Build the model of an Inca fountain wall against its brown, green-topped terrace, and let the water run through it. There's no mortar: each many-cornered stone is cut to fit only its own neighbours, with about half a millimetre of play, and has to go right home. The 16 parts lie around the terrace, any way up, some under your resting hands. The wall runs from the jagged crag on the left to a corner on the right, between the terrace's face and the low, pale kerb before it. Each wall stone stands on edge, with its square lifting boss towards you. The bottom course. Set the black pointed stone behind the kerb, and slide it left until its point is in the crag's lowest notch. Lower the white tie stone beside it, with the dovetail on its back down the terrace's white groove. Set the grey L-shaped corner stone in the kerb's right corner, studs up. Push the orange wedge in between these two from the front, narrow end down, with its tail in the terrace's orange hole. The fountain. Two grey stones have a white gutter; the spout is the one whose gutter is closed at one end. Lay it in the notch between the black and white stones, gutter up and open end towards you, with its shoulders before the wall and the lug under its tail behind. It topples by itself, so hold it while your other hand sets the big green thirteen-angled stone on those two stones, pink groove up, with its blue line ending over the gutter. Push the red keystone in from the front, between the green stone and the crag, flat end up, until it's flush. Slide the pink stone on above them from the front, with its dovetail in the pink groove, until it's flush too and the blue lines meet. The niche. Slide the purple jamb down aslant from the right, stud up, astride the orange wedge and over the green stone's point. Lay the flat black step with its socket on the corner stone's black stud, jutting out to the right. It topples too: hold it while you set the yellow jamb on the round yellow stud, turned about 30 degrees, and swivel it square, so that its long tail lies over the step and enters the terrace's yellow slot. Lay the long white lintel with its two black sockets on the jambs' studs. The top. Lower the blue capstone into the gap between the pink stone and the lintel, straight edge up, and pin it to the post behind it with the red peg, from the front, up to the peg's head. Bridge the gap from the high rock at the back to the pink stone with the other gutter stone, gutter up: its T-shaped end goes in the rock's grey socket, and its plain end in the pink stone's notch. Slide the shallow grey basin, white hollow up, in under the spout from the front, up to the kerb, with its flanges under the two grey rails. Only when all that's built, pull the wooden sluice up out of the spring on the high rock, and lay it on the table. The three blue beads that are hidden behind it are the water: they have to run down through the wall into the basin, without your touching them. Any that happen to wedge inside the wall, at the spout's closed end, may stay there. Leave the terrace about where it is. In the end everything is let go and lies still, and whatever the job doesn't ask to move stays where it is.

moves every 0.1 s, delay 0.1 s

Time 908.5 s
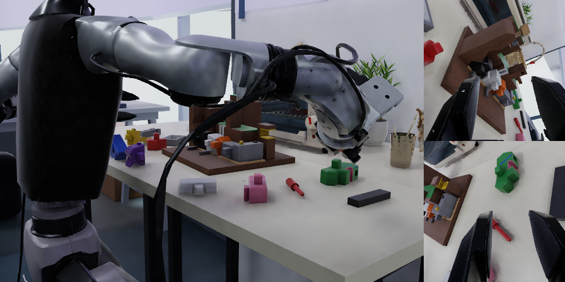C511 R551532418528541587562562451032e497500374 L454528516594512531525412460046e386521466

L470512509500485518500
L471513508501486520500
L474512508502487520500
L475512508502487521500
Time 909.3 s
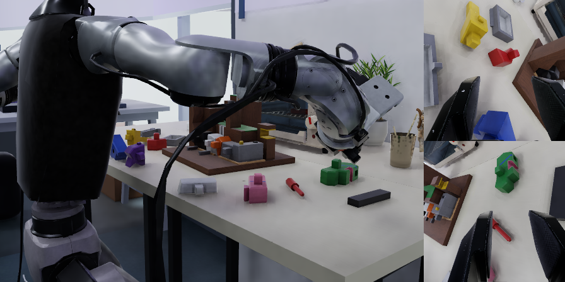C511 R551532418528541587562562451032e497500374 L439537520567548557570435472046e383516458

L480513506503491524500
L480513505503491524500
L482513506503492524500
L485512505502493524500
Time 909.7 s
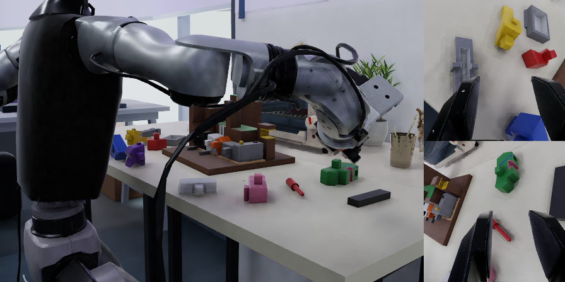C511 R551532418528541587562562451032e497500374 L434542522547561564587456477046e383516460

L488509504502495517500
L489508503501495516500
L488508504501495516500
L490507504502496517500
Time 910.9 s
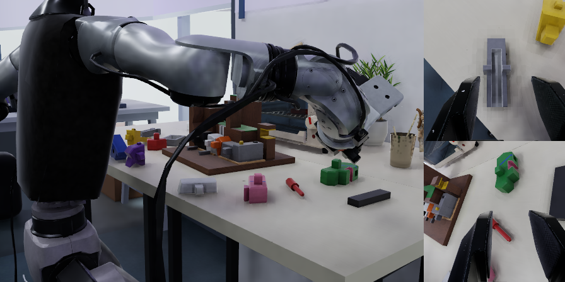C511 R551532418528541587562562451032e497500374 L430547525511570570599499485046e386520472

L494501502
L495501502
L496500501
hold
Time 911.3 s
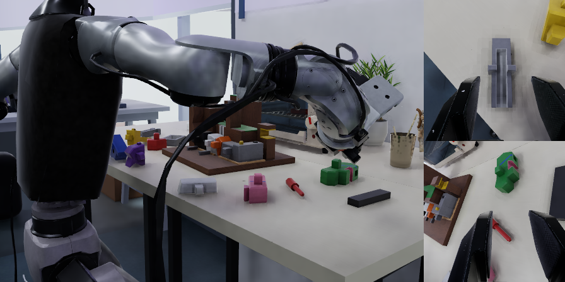C511 R551532418528541587562562451032e497500374 L429548525509570571599501486046e386519472

hold
hold
hold
L502506508500501499500
L503511513
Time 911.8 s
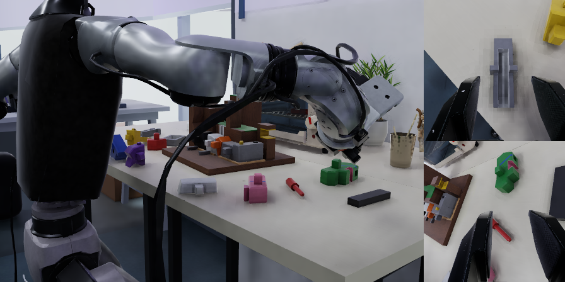C511 R551532418528541587562562451032e497500374 L429548526509570571599501486046e386519472

L503512514
L502512511
L502511509
L502510508
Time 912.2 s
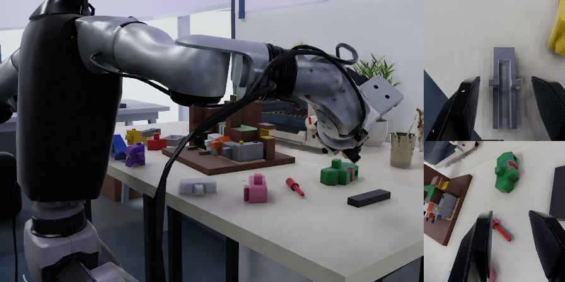C511 R551532418528541587562562451032e497500374 L429552531509570571599500487046e388521474

L502509506
L502506504
L502505504
L502505505
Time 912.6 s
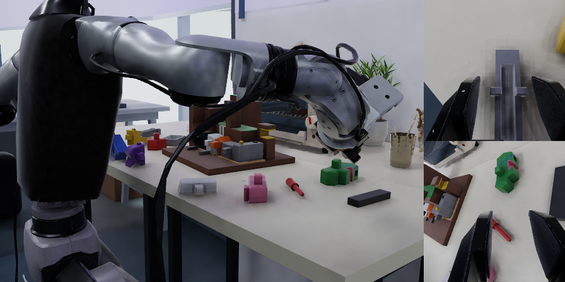C511 R551532418528541587562562451032e497500374 L429554532509570570599501486046e389522475

L502506506
L502504505
L502503503
L502501501
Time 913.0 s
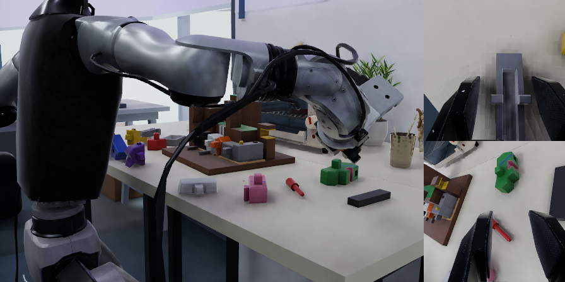C511 R551532418528541587562562451032e497500374 L429556534509571570599501486046e389522476

L503501501
L503500500
L502500500
L502499500
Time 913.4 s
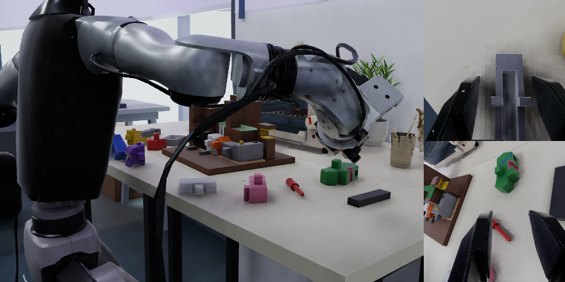C511 R551532418528541587562562451032e497500374 L429556534509571570599501486046e389522476

L503499500
L502499500501501499471
L501500500501501500471
L501500500501500500482
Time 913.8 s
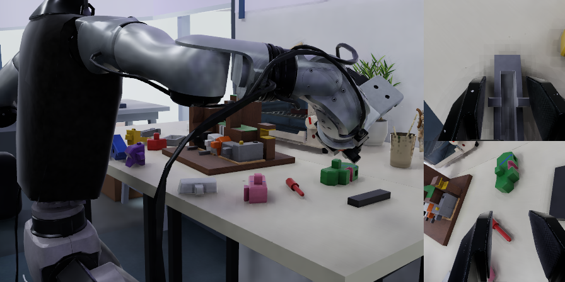C511 R551532418528541587562562451032e497500374 L430556534510570571599501486029e389522476

L500500499500500500489
L500500499500500500489
L500500499499500500489
hold
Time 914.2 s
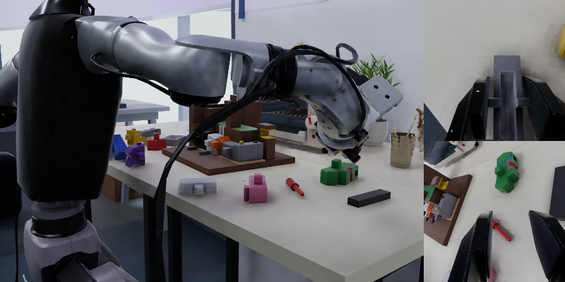C511 R551532418528541587562562451032e497500374 L430556534510570571599501485029e389522476

hold
hold
hold
hold
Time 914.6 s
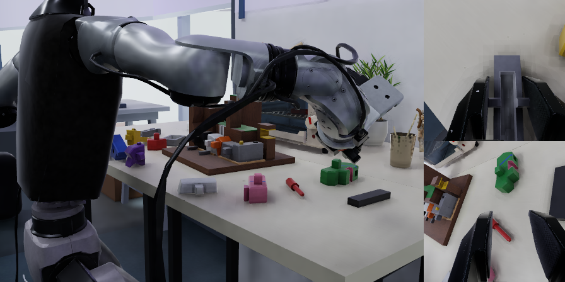C511 R551532418528541587562562451032e497500374 L430556534510570571599501486029e389522476

L500494501
L500488500
L505481504504506496490
L510478508507512492490
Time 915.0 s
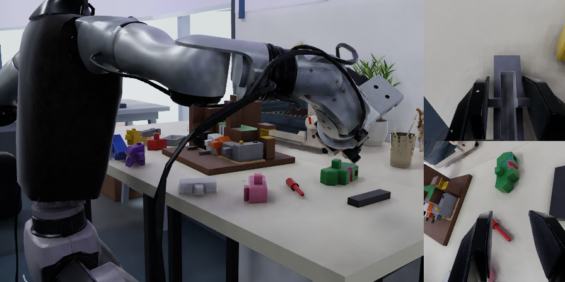C511 R551532418528541587562562451032e497500374 L430553535511569571599500484029e389521477

L514477513510517491490
L517475517511518492490
L519475516511518493490
L519478515510518494490
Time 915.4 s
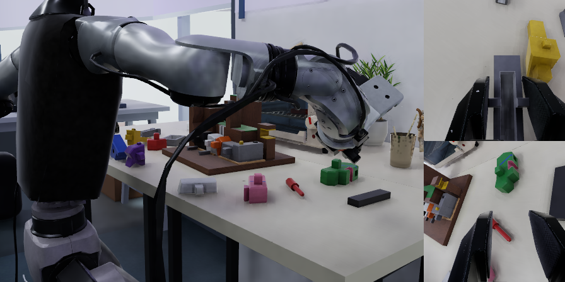C511 R551532418528541587562562451032e497500374 L436546538532561572594493465029e386517478

L520481511510519495490
L520482509509519497490
L519485505508520498490
L519487502508520499490
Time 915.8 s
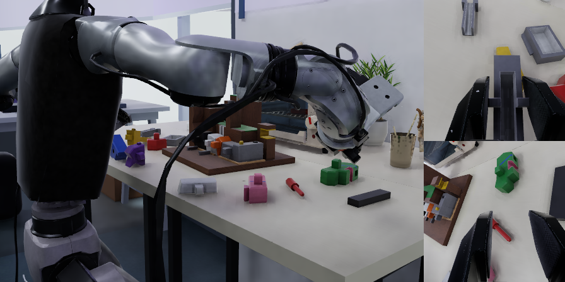C511 R551532418528541587562562451032e497500374 L444540540552552568582492443029e386514481

L517491499507520500490
L516494496507520501490
L514498492506521502490
L513500490505521503490
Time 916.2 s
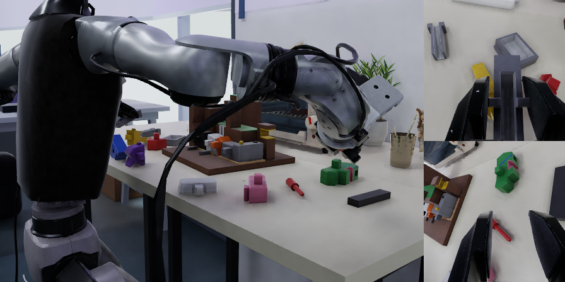C511 R551532418528541587562562451032e497500374 L450537539568547556565496424029e386511484

L510502488504521504490
L508505487504521505490
L504508486503521505490
L502510486503521506490
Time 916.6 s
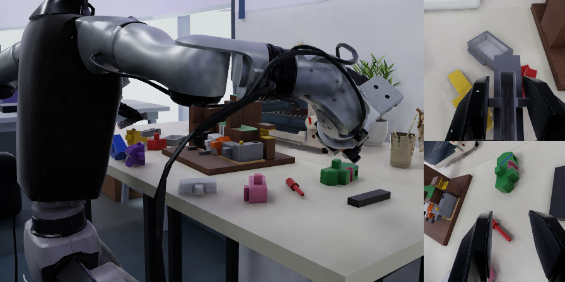C511 R551532418528541587562562451032e497500374 L454538534579548538543501410029e386508486

L498512485502520507490
L496513485502520508490
L494514486501520509490
L492515487500520509490
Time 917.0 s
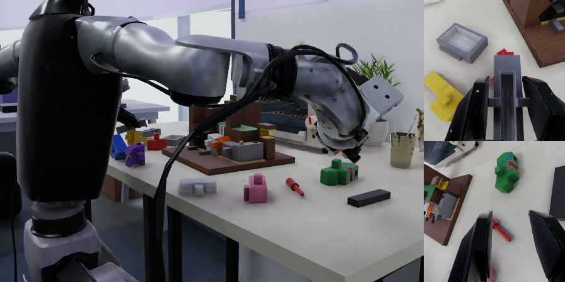C511 R551532418528541587562562451032e497500374 L454542528582555519520505402030e386506488

L490516488499520510490
L489516489499519510490
L489516492498519511490
L489515493498518511490
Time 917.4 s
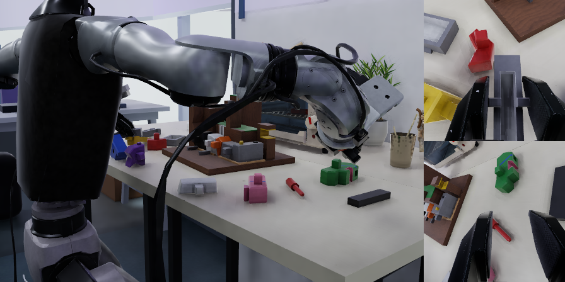C511 R551532418528541587562562451032e497500374 L451548523576565496492503400030e388503492

L492510497498511508490
L494511499499505505490
L497510502
L498510503
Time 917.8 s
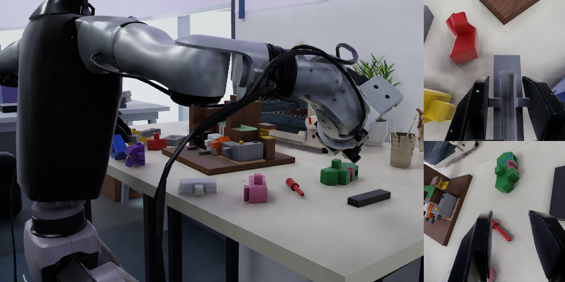C511 R551532418528541587562562451032e497500374 L450551522571570487482500402030e390503494

L498507502
L498507501
L499507502
L499506502
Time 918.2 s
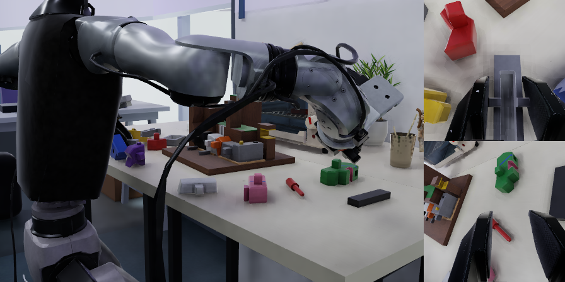C511 R551532418528541587562562451032e497500374 L449554522570570487481500402030e390504494

L499505503
L499504503
L499503503
L499503502
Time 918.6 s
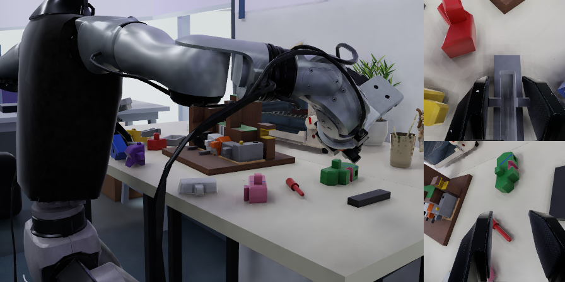C511 R551532418528541587562562451032e497500374 L449555522570570486481500402030e391505495

L499502502
L499501502
L499500503
L500500503
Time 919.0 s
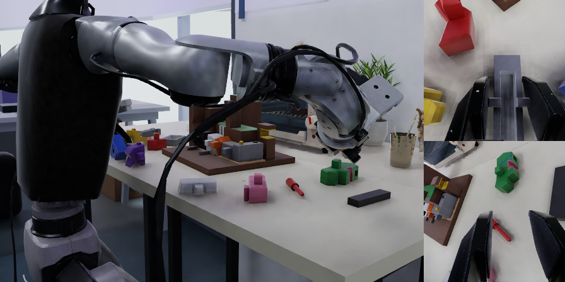C511 R551532418528541587562562451032e497500374 L449556522570570486481500402030e391506494

L500500503
hold
hold
hold
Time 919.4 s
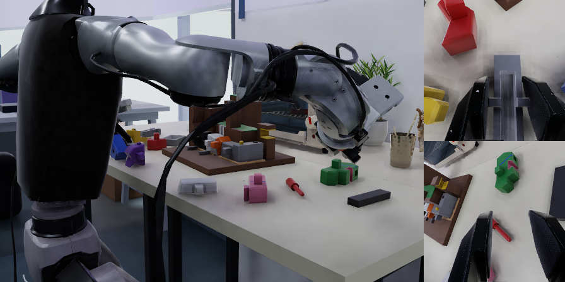C511 R551532418528541587562562451032e497500374 L449556522570570487481501402030e391506495

hold
L500500500500500500521
L500500500500500500521
L500500500500500500515
hold
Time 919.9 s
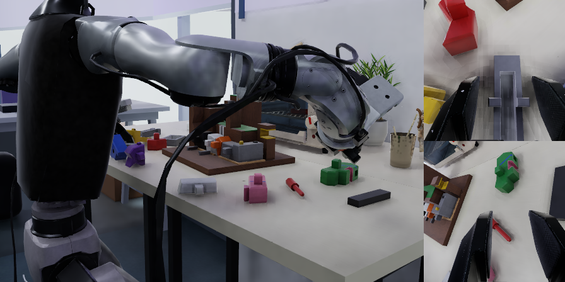C511 R551532418528541587562562451032e497500374 L449556522570570487481501402048e391506495

hold
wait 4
L497497500
L494495501
L484483503
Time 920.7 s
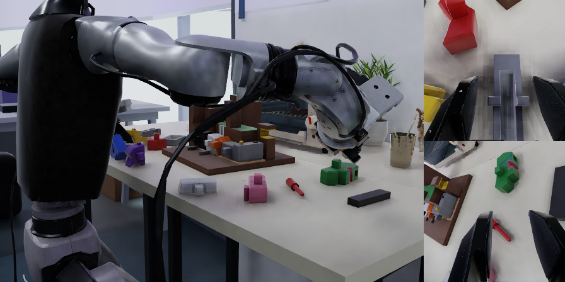C511 R551532418528541587562562451032e497500374 L448556522570571488482500402049e390505494

L477472505
L475473507500500493500
L480478507500501487500
L482487507499500486500
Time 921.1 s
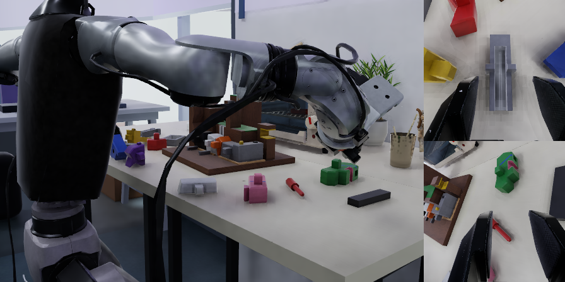C511 R551532418528541587562562451032e497500374 L440550523571569486481500402049e387502492

L482492505498500490500
L489494503499500494500
L491498502499500494489
L493501501499500493489
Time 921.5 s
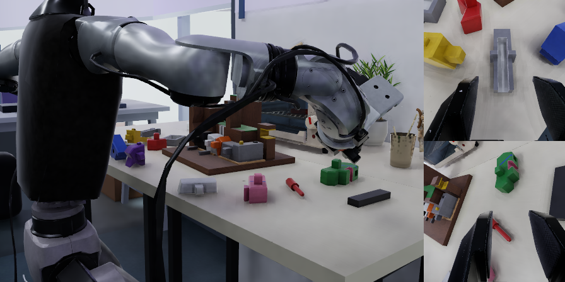C511 R551532418528541587562562451032e497500374 L435548525578561485481501402047e387506490

L492503502498499492493
L491504500498499494500
L491504500498499494500
L492504500498500494500
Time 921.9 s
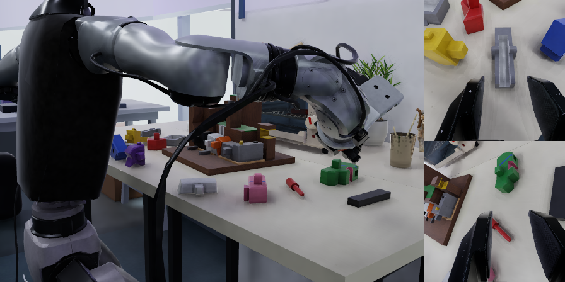C511 R551532418528541587562562451032e497500374 L433549526583553485481502402038e389510490

L493503500498500495500
L494502500e503499504
L496501499e500495503
hold
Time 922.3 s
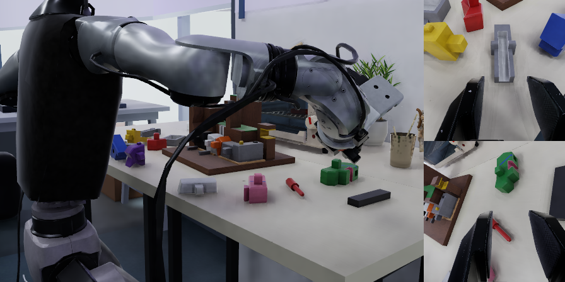C511 R551532418528541587562562451032e497500374 L431550526585550483480501402038e391512491

hold
hold
L499498501
hold
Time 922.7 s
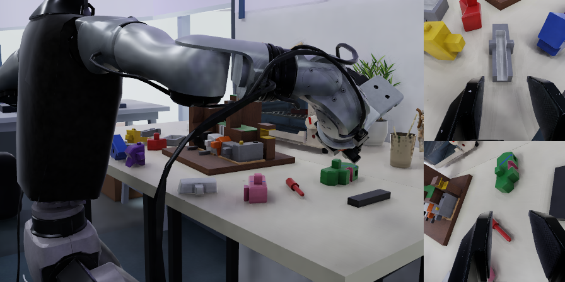C511 R551532418528541587562562451032e497500374 L431550525586549484480501402038e391512491

hold
hold
hold
L509505499
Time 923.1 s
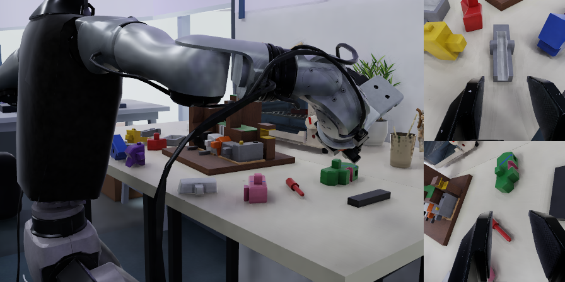C511 R551532418528541587562562451032e497500374 L431550526586549484481501402038e391511491

L516509499500499500500
L517510498
L514511497
L512509497
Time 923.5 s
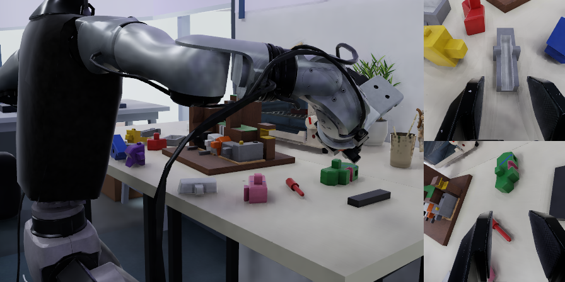C511 R551532418528541587562562451032e497500374 L436552526586549485482501402038e391512491

L511509496
L509508496
L506506497
L506505498
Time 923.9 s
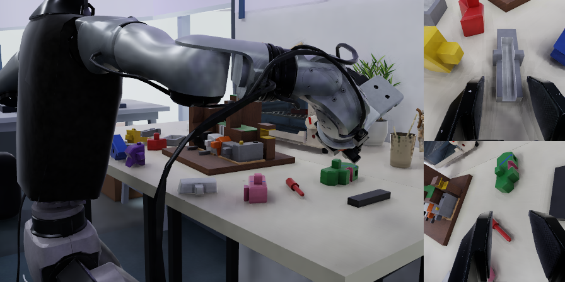C511 R551532418528541587562562451032e497500374 L439554525586549485482501402038e392513492

L507505498e501498502
L508506497e501499502
L507504497
L506501498
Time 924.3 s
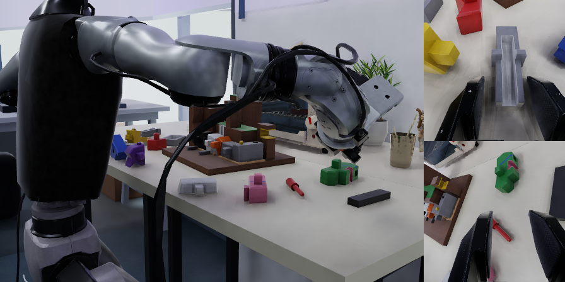C511 R551532418528541587562562451032e497500374 L440556525585550485482500402038e392513492

L504500499
L503500499
L502500500
hold
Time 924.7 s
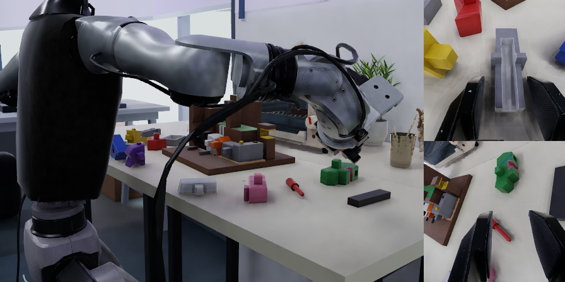C511 R551532418528541587562562451032e497500374 L441556524585550485482501402038e393513492

hold
hold
L500500499500500500472
L500500499500500500472
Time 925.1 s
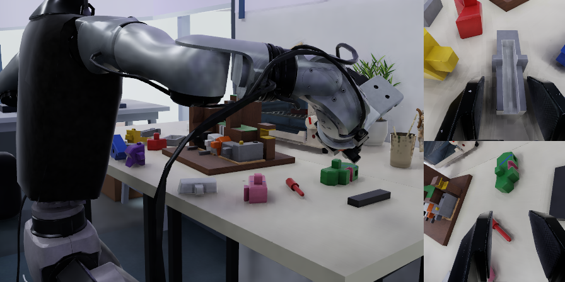C511 R551532418528541587562562451032e497500374 L442556524586549485482501402033e393513492

L500500499500500500483
L500500500500500500489
L500500500500500500489
L500500500500500500489
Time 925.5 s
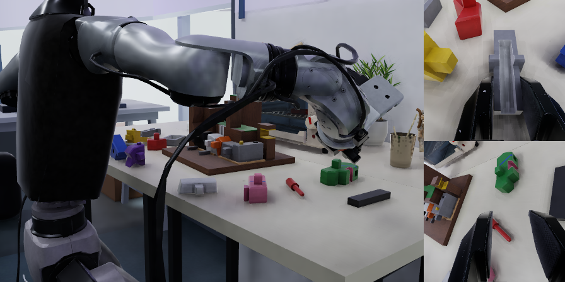C511 R551532418528541587562562451032e497500374 L442556524586549485482501402022e392513492

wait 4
L500494500
L500488500
L510475496496497499490
L522464493493493496490
L532465487487489496490
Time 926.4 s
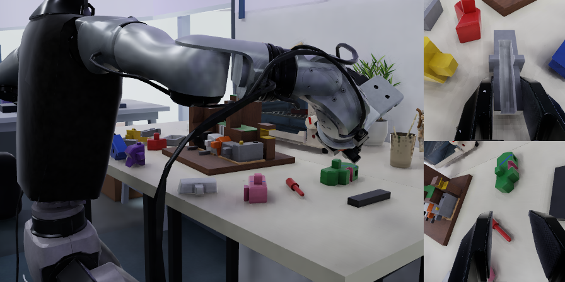C511 R551532418528541587562562451032e497500374 L442552523585551485484498401022e390509492

L538470486484487496490
L540478485487487499490
L540482483492488501490
L540484482495489503490
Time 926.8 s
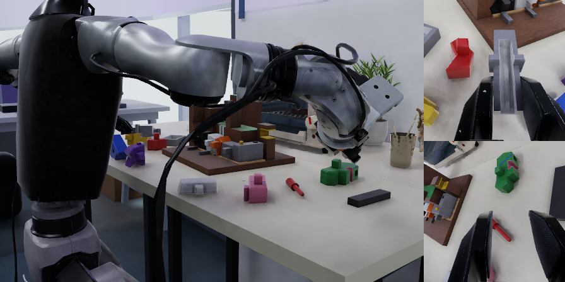C511 R551532418528541587562562451032e497500374 L453543518587548490498484401022e387500491

L528488487497492502490
L527491488500492503490
L530493488504489504490
L537492483505489504490
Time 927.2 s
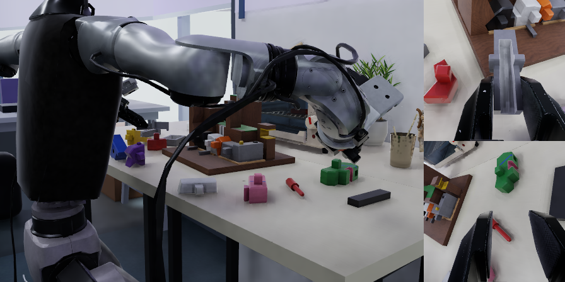C511 R551532418528541587562562451032e497500374 L465539513585553502512484402022e389497495

L537495482506486505490
L534499483507483505490
L520504487504487505490e521514515
L513510488502485506490
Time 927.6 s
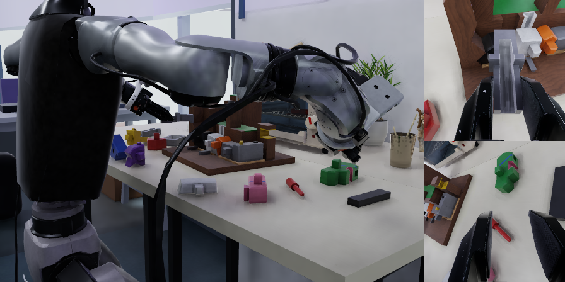C511 R551532418528541587562562451032e497500374 L479535508583552521527495404022e398501501

L513511492503484505490
L514507491503488503490
L508513493502492504490
L508510497502495502490
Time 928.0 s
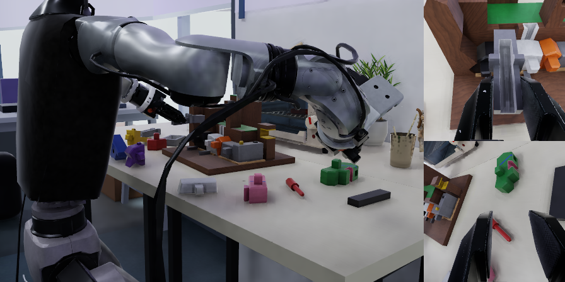C511 R551532418528541587562562451032e497500374 L484536507578553534541498409022e405509504

L512505498502497500490
L510504502503497500490
L510502501503497499490
L510501501503498499490
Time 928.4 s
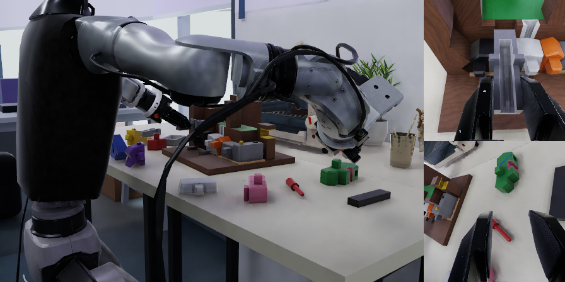C511 R551532418528541587562562451032e497500374 L487539505576554538545499411022e410514504

L510500501503498498490
L509500501503498498490
L508499501503498498490
L506497501503499499490
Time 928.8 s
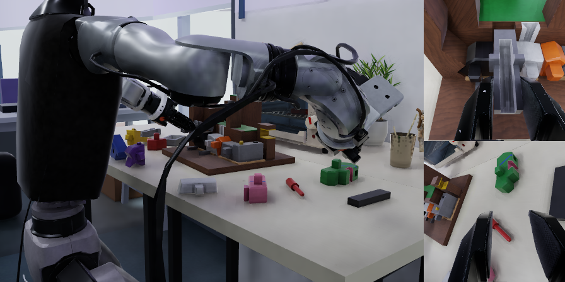C511 R551532418528541587562562451032e497500374 L490540505575552540548499412022e414517503

L503497501
L502497500
L503497499
L503497500
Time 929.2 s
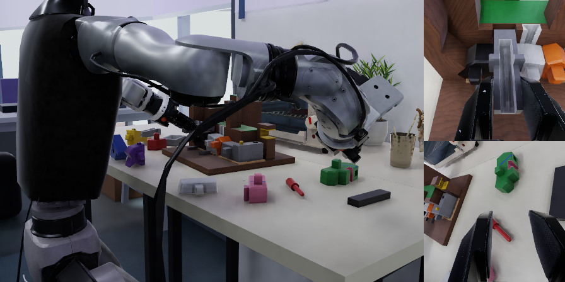C511 R551532418528541587562562451032e497500374 L490540506574552542549501413022e415518503

L502497500
L501498500
hold
hold
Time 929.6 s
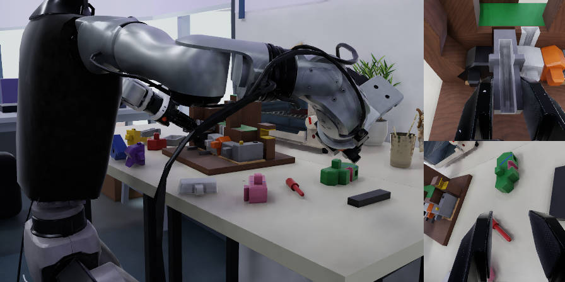C511 R551532418528541587562562451032e497500374 L491540506575551542548501413022e415518503

L502501501
L504502501499501499490
L505504502
L506504503
L504506502
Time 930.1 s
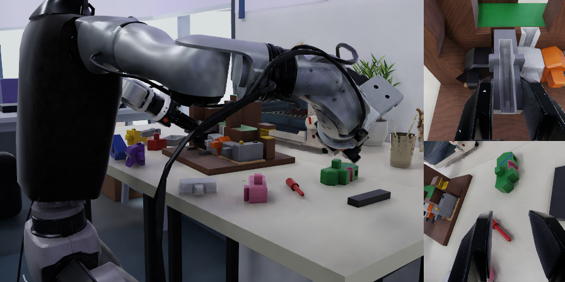C511 R551532418528541587562562451032e497500374 L492540506575551541548501412022e415518503

L502507501
L501508501
L500509501
L500508501
